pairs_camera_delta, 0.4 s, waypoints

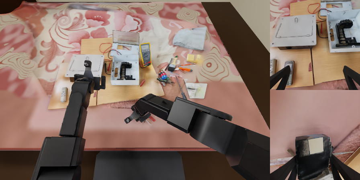R 30 150 750, -5 39 92, -58 -76 29, 57. L -225 -60 652, -7 -32 94, 99 6 9, 99. Base. Camera 751, 0 -50 -87

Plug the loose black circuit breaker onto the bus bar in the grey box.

R: position x=-18 y=-86 z=-57 rotation rx=+15.6 ry=-5.1 rz=+1.3 grip=-22 | L: position x=+62 y=-28 z=-21 rotation rx=-17.4 ry=+11.7 rz=-11.3 grip=-1 | base forward=+0 left=+0 turn_left=+0.0
